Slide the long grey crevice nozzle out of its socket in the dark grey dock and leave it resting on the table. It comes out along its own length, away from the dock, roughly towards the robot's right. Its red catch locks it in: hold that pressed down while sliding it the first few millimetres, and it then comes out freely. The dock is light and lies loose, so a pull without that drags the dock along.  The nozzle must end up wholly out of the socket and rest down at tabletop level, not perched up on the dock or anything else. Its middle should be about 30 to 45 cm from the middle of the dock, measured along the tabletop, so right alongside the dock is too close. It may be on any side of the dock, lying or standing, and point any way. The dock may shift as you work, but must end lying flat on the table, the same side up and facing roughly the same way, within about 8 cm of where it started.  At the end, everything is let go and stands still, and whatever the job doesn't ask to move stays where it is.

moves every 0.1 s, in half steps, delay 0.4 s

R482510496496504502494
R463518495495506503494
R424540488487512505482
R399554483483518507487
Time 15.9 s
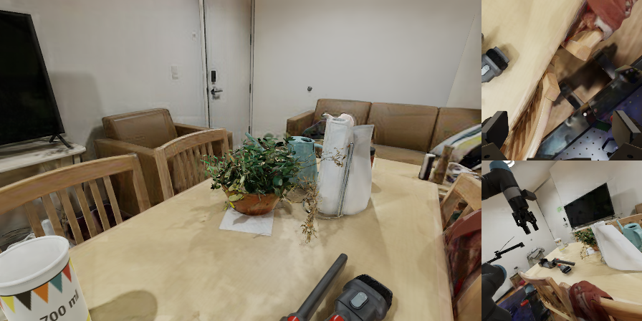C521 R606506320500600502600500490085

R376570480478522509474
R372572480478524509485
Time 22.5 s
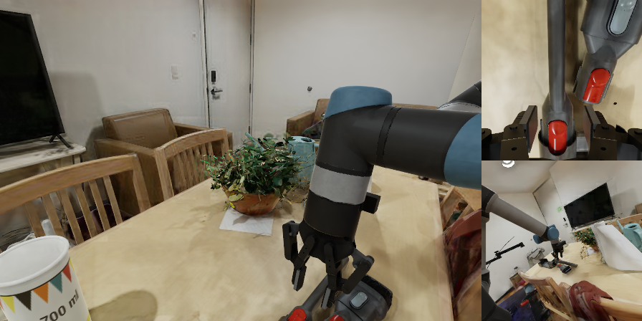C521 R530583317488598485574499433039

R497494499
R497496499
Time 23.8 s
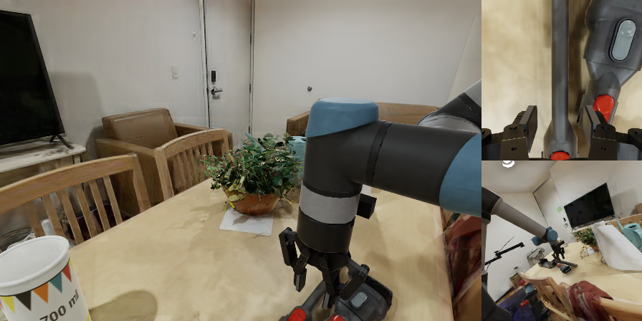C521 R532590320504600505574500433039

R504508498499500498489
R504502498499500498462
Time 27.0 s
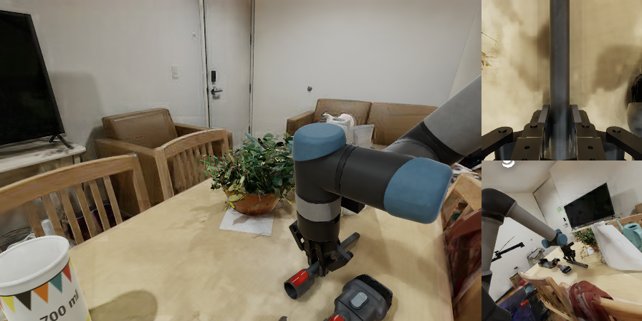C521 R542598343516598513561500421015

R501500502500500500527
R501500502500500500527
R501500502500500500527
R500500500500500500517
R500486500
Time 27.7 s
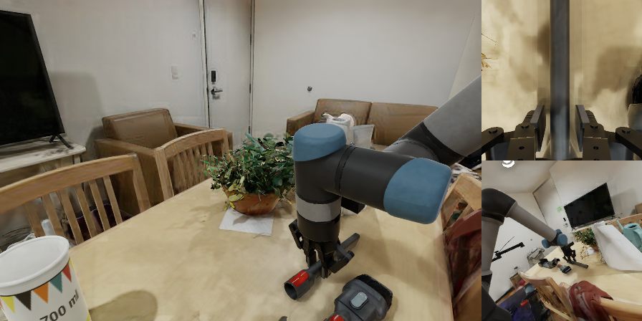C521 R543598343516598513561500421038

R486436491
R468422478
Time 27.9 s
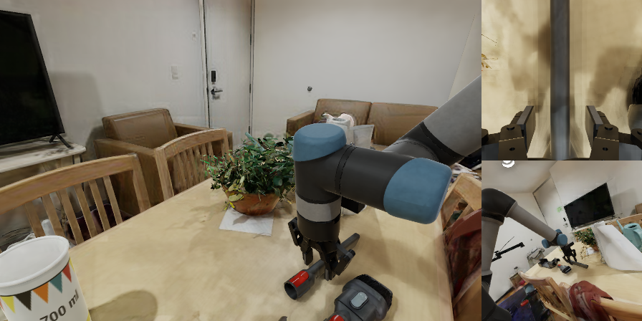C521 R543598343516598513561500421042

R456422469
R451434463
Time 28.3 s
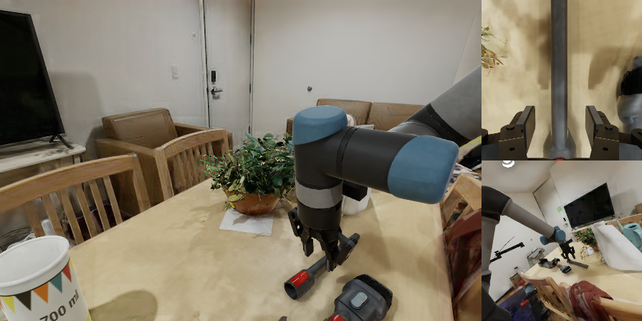C521 R541588342517598512561499421042

R485486490
R496494497
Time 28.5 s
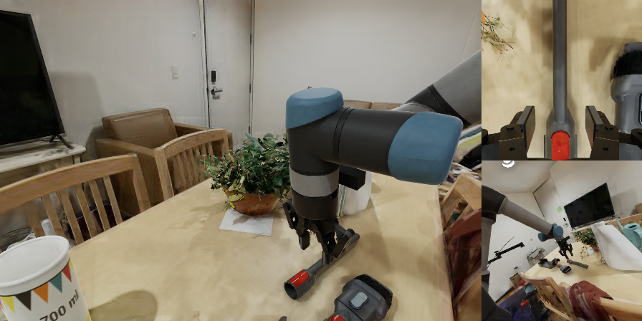C521 R536582339517598512561500421042

R496494497
R496494497
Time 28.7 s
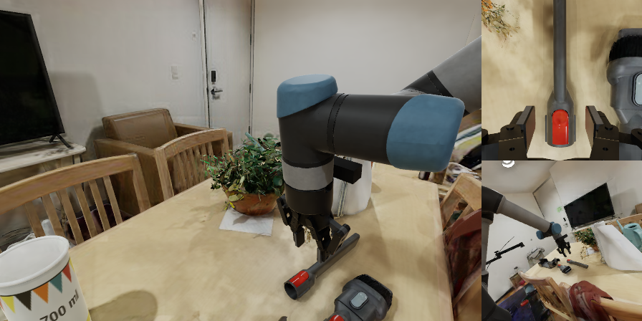C521 R533579336517598513561500421042

R496494497
R497496499
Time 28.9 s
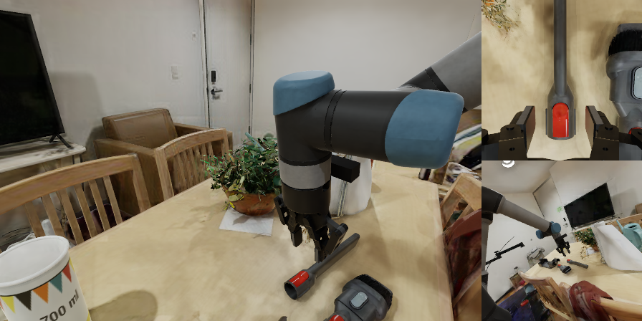C521 R533579336517598513561500421042

hold
hold
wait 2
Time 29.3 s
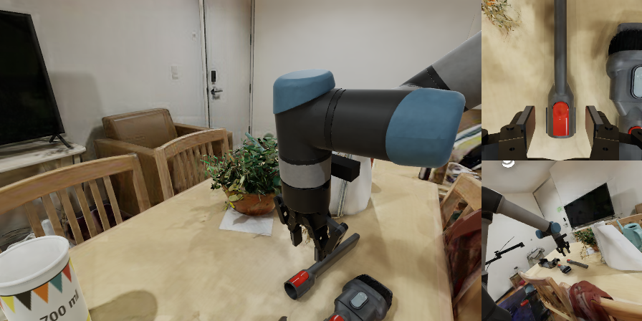C521 R533578336517598513561500421042

hold
hold
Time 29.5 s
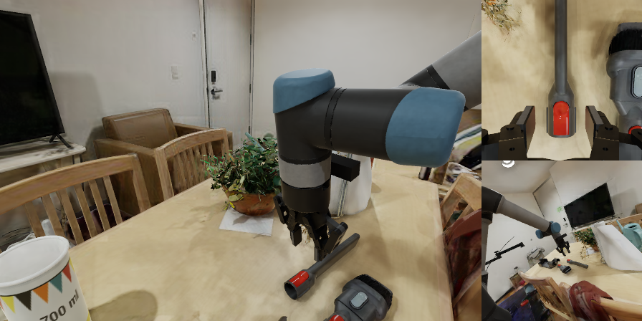C521 R533578336516598513561500421042

hold
hold
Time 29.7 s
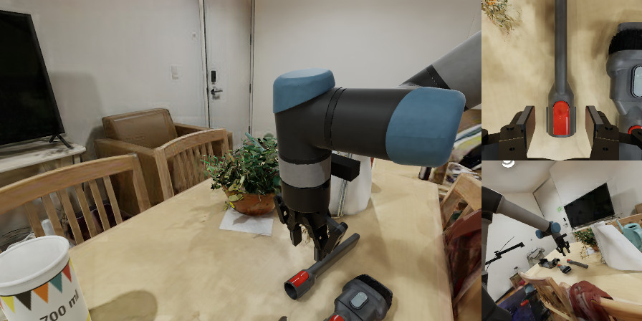C521 R533578336516598513561500421042

hold
hold
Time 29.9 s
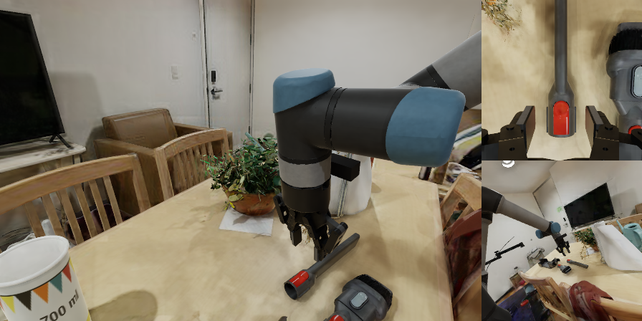C521 R533578336516598513561500421042

hold
hold
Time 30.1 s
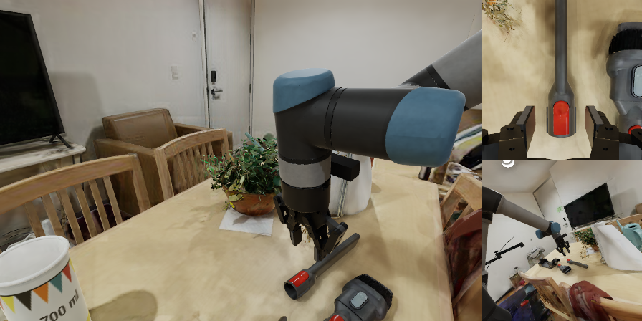C521 R533578336516598513561500421042

hold
hold
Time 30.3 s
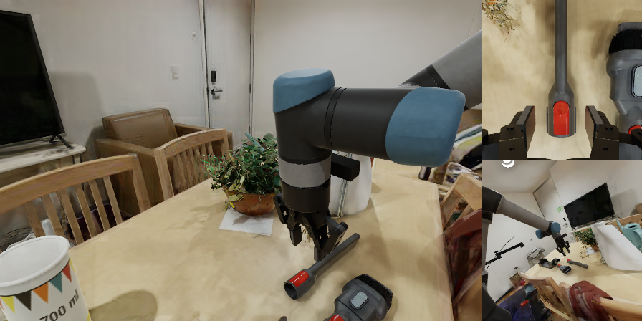C521 R533578336516598513561500421042

done
